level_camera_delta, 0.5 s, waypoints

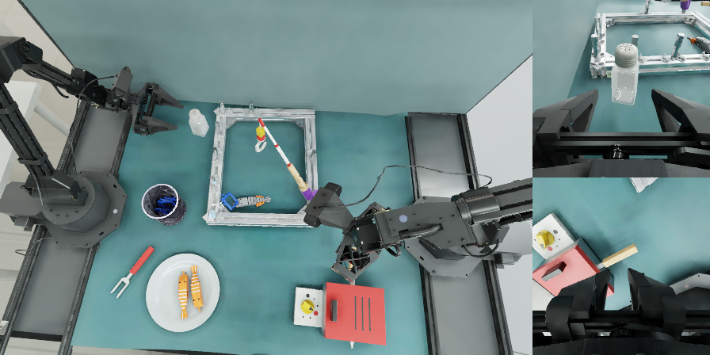R 188 648 90, 1 100 1, 59 -1 81, 21. L -260 733 478, 96 24 -11, -11 -2 -99, 66. Camera 802, 1 93 36, 100 -1 0

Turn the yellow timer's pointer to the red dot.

R504498510501501501499 L500500500500500500501
